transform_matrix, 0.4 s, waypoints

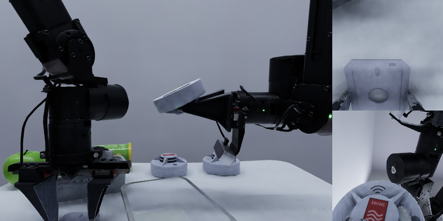R 345 -57 174, 9 100 3, -99 9 -13, 42. L 253 119 13, -3 0 -100, 0 -100 0, 51. Camera -46 -30 183, 100 3 -4, 3 -100 -2
right matrix: 0.131 -0.988 0.086 0.345 0.014 0.089 0.996 -0.057 -0.991 -0.130 0.025 0.174; gripper: 0.042
left matrix: 1.000 0.003 -0.029 0.253 0.003 -1.000 -0.002 0.119 -0.029 0.002 -1.000 0.013; gripper: 0.051

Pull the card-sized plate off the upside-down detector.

right gripper: 0.000
left matrix: 1.000 0.003 -0.019 0.256 0.003 -1.000 0.014 0.123 -0.019 -0.014 -1.000 0.012; gripper: 0.069
